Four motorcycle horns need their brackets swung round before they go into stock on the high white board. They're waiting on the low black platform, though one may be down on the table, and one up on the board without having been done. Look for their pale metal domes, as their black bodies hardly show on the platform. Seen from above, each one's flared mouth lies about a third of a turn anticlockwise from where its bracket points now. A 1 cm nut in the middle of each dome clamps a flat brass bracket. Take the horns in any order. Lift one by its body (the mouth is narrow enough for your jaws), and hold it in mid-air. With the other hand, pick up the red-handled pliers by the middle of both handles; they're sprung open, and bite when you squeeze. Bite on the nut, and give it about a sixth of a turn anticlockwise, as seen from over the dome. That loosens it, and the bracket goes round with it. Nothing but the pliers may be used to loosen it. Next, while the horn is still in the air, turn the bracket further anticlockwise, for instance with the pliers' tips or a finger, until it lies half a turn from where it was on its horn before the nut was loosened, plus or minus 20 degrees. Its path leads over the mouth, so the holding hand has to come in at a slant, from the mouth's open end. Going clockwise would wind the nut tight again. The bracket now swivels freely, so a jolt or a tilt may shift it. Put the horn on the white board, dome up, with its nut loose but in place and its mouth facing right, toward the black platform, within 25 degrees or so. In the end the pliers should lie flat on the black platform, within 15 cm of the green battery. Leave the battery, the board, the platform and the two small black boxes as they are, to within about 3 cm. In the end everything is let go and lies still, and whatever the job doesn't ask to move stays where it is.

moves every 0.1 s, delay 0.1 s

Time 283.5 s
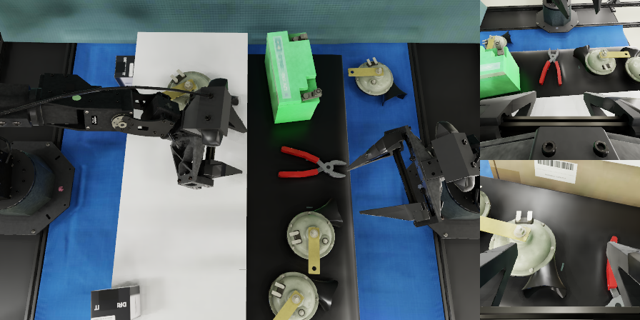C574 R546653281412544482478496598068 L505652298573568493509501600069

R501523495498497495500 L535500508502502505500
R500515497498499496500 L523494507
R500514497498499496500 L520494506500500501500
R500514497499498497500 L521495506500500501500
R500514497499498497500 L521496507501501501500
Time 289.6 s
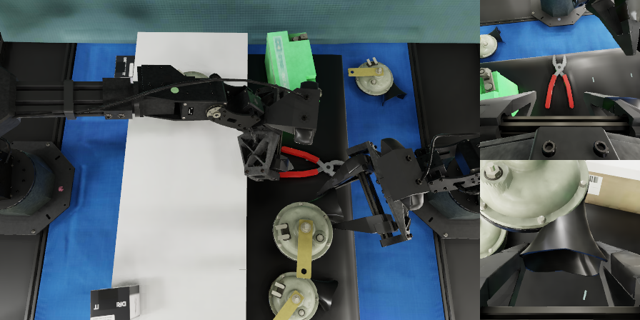C574 R532649273418555481479503598048 L525660301562578492514500599069

R493475492503503507490
R493475487504503507490
R492475487502505507490
R493477478503507507490
R493478471504510507490
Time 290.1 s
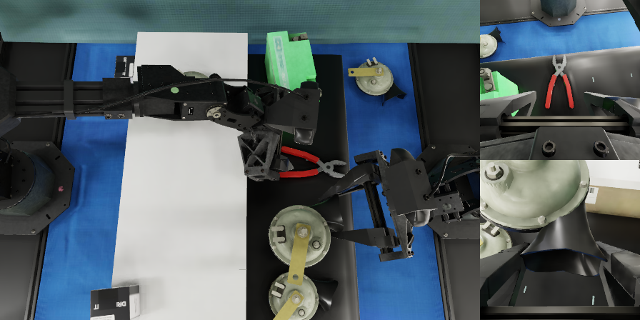C574 R531644268416553492492502600048 L525660301562578492514500599069

R495482467504510507490
R496483470504508507490
R496484477502507506490
R496487487501504505490
R496487490500504504490
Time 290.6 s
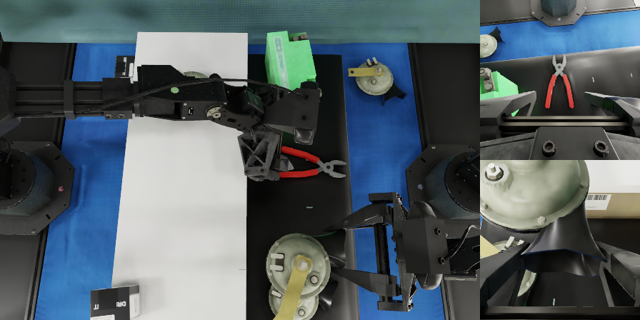C574 R531643257414551505505498600048 L525660301562578492514500599069

R496488490500504504490
R497488488499504504490
R497488488499503505490
R496487489499503505490
R496487490499503504490
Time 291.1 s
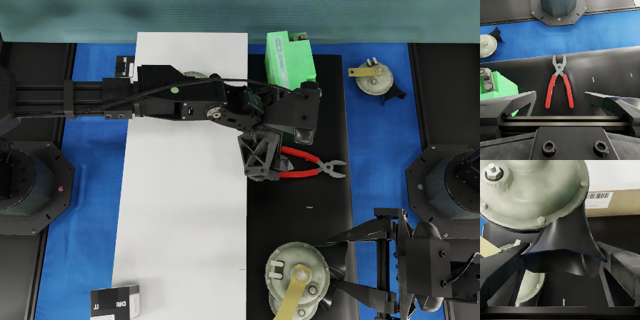C574 R531643253414550512512497599048 L525660301562578492514500599069

R496487490499502504490
R497487492499502504490
R497488494499501504490
R496487497499500505490
R496487498498499505490
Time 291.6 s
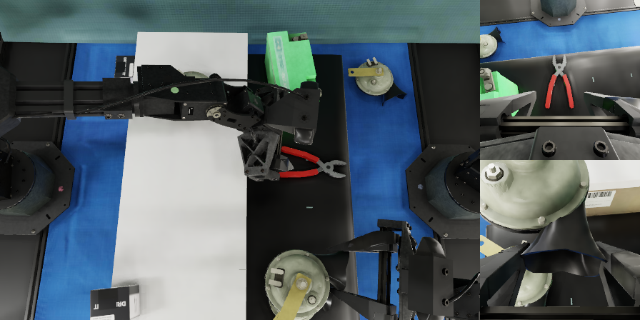C574 R531642251415550515515496599048 L525660301562578492514500599069

R496487498499499504490
R497487498499499504490
R498490499499499503490
R498493501
R499494500
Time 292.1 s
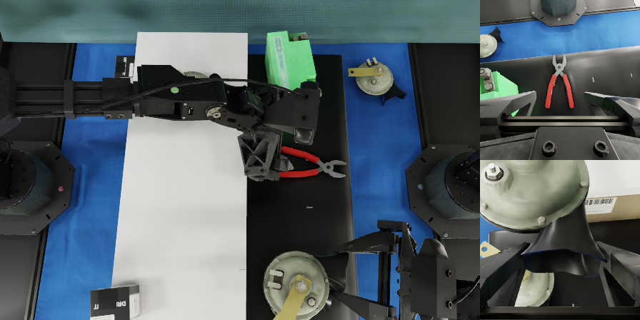C574 R530641250413548514514497599048 L525660301562578492514500599069

R499495501
R500497501
hold
hold
hold
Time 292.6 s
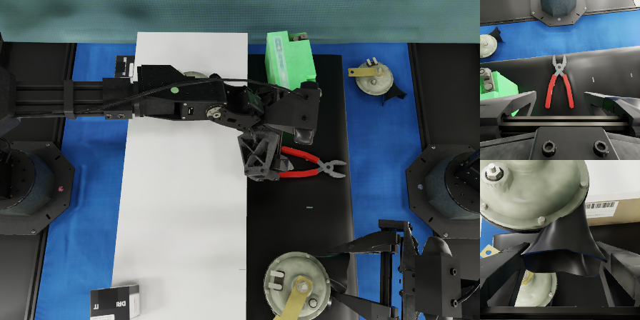C574 R530639250413547513514498599048 L525660301562578492514500599069

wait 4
L504512500501500502500
L508523499501500504500
L511534498501500507500
L513539497501500508500
L513540495500500508500
L513540494500501507500
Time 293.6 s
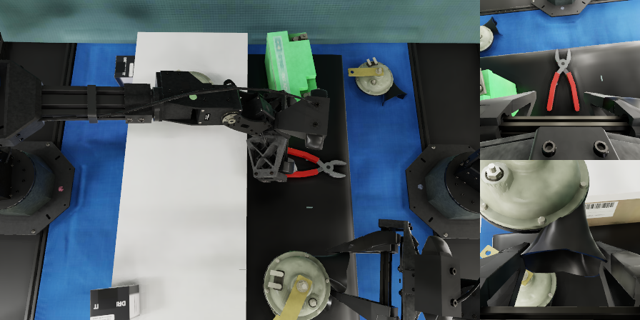C574 R530639250413547513514498599048 L529671303556582494513499599069

L510539495500501506500
L507537495501501506500
L504531496500500503500
L502527495
L500519495
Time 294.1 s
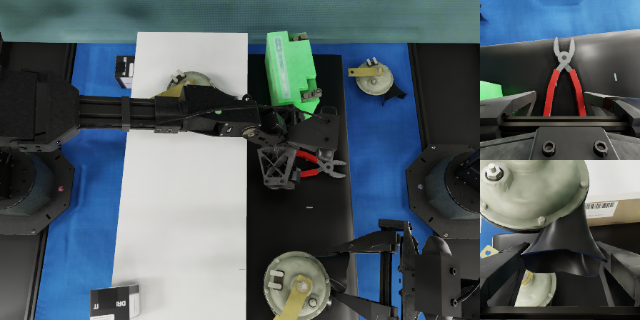C574 R530639250413547513514498599048 L532682303553585494512499599069

L498516495
L498514495
L497513495500501503500
L497513495500502503476
L497514495500501503476
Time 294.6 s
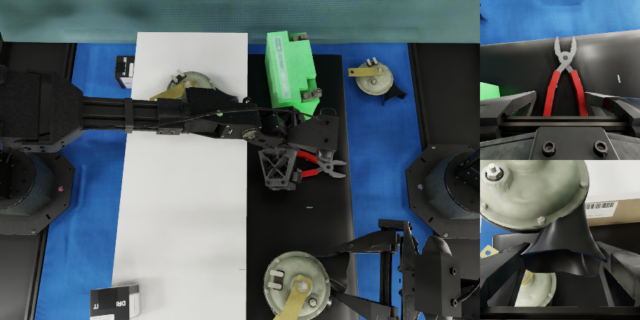C574 R530639250413547513514498599048 L532683302553585494512499599058

L497513495500501503487
L498511496500501502495
L497512496500501502495
L498512496500501502495
L496495496500501503506
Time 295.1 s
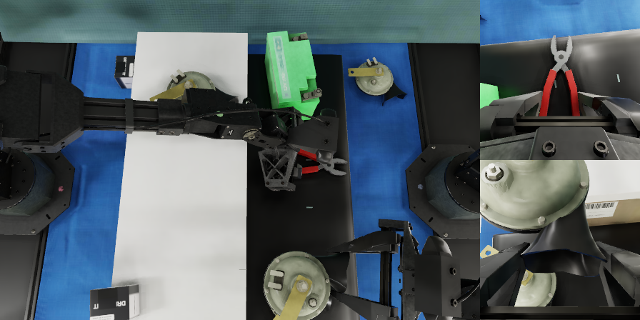C574 R530639250413547513514498599048 L532683302553585494512499599049

L494477496500502503500
L486456497500505502500
L481436497500507498500
L478421500500508496500
L474422501500508496500
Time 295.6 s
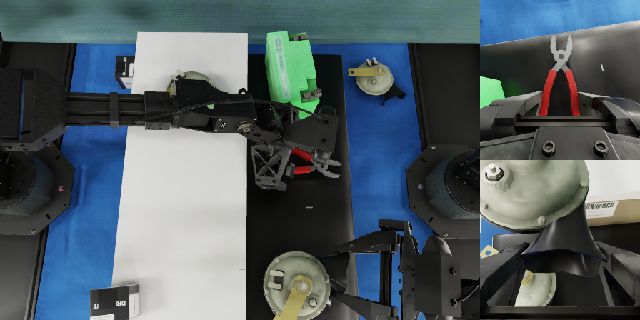C574 R530639250413547513514498599048 L525670300548587490522500598049

L471427504500508497500
L471426504499508497500
L470433504499507497500
L468440505499507497500
L469451505500506497500
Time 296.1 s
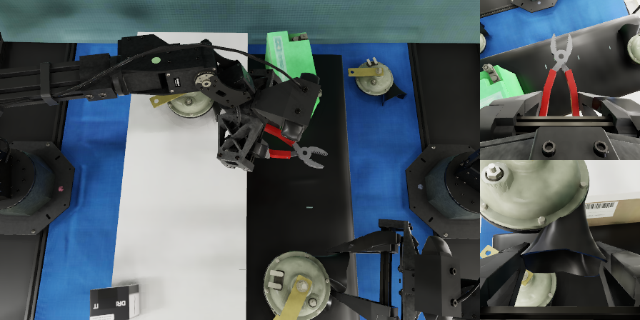C574 R530639250413547513514498599048 L511645300546587483534500594049

L469459505500505497500
L467467506499505497500
L465474505499505499500
L464480506499505499500
L463482505499505499500
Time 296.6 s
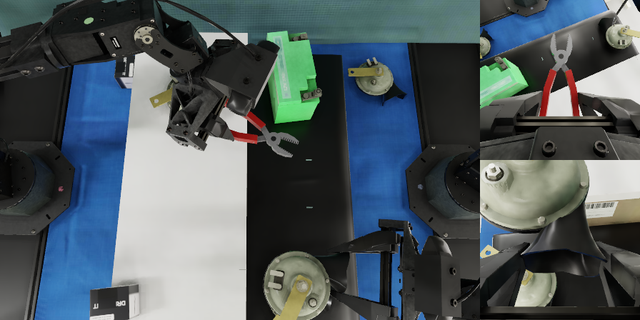C574 R530639250413547513514498599048 L497632302546586479543499590049

L462484505499504499500
L462485505499504500500
L462485505499505500500
L462486505498505500500
L475492504498502500500
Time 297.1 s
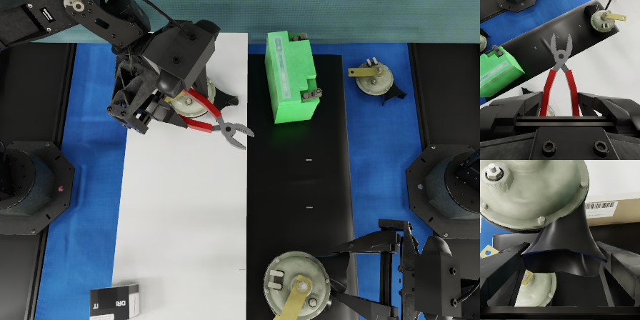C574 R530639250413547513514498599048 L481626305544586476550499586049

L478494503498502500500
L479494501499503500500
L478493503499503500500
L486496502
L488497502
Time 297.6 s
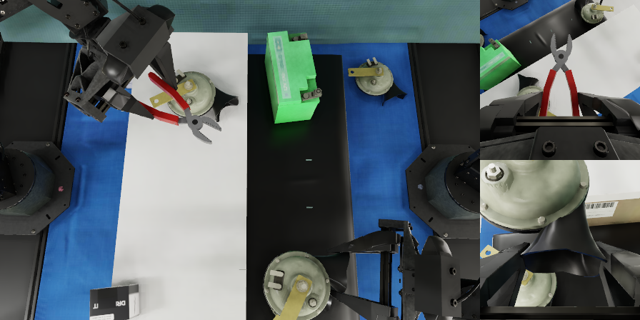C574 R530639250413547513514498599048 L472623306544586474553498585049

L489498501498502501500
L489498501
L490498501
L491499501
L492499501498501501500
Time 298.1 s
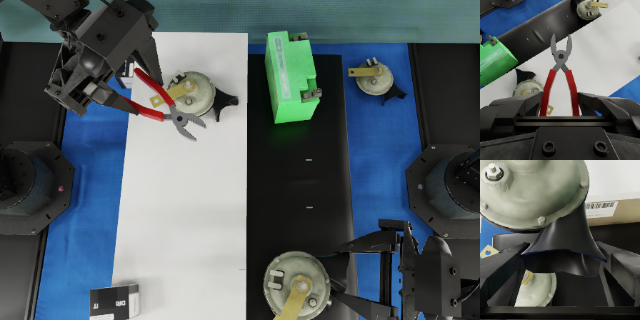C574 R530639250413547513514498599048 L467621307543586473555499584049

L492500501
L493499501498501500500
L496500501
L498501500
L500502500
